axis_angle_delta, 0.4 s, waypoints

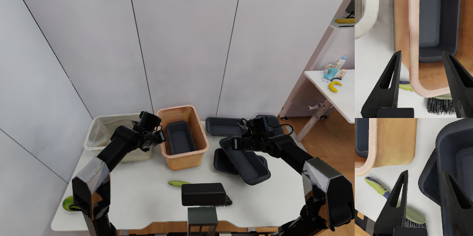R 344 -179 181, 49 48 -73, 21 -88 -43, 41. L 356 133 211, 54 -25 -80, 16 -90 39, 49. Camera -83 43 815, 69 1 -72, -2 -100 -3

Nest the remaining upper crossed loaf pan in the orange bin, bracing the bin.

right position: -1.9 -5.5 -1.3; rotation: -0.13 -0.98 0.14 5.1; gripper: 4.2
left position: -2.8 0.7 -0.2; rotation: -0.97 -0.12 -0.22 7.0; gripper: 5.0
